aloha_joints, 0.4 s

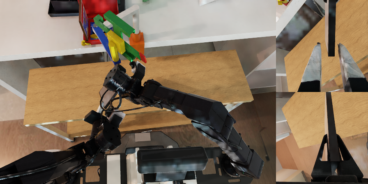R joints 59 133 -112 31 -12 85, 310 114 32, 51 40 -76, -33 -73 -60, 9. L joints -61 95 -12 -42 48 7, 235 161 23, 93 -8 -37, -31 -73 -60, 25. Camera 6 55 705, 38 -3 -93, -6 -100 0
[-1.059, 1.654, -0.207, -0.730, 0.839, 0.116, 0.24, 1.025, 2.326, -1.950, 0.539, -0.201, 1.491, 0.09]

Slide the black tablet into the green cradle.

[-1.124, 1.588, -0.233, -0.595, 0.881, 0.059, 0.25, 1.025, 2.326, -1.950, 0.539, -0.201, 1.491, 0.00]
